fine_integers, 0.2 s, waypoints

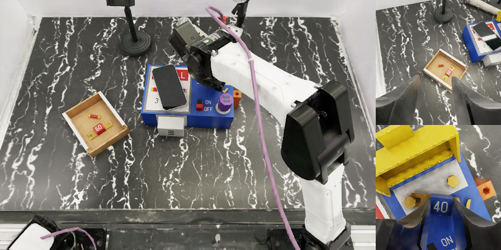R 426 -79 105, 56 -35 -75, -50 -87 3, 29. L 213 361 381, 91 -28 -31, -29 -96 4, 42. Camera -2 1 717, 42 0 -91, 0 -100 0
42605,-7911,10541,26717,-6969,9884,2867,21312,36125,38101,23732,-3141,17069,4231

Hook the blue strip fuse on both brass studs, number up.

43402,-6731,10542,26732,-7152,9884,0,21311,36131,38106,23739,-3141,17069,4248
